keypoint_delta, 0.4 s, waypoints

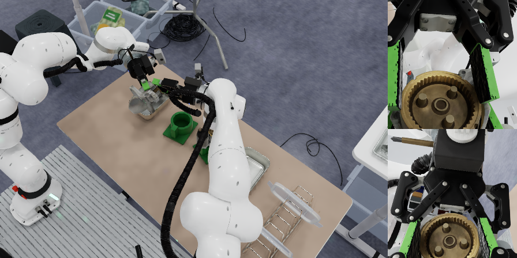R -140 990 853, -94 2 35, 13 95 30, 62. L -166 1000 813, 40 7 -91, -14 -98 -13, 80. Camera 1303, 0 83 55, 100 0 0

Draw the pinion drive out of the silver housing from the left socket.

R486486500504571511509485503 L486501502497585498516488520
